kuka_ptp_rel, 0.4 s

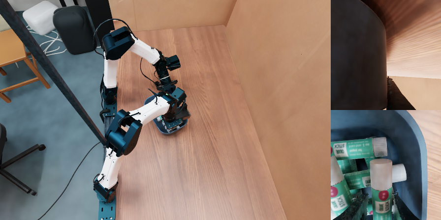R joints 46 123 96 -57 4 26, 317 53 58, 13 3 -99, 32 -95 2, 24. L joints 14 105 55 -31 48 -111, 341 208 58, 28 -70 -66, 87 47 -13, 4. Camera 242 -423 1034, 5 50 -87, 99 -10 -1

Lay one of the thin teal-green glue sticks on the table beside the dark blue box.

R: PTP_REL {A1 -0.01, A2 -0.14, A3 -0.23, A4 0.29, A5 0.20, A6 -0.05}
R: GRIP(8.5)
L: PTP_REL {A1 0.00, A2 -0.03, A3 0.02, A4 -0.05, A5 0.00, A6 0.00}
L: GRIP(0.0)
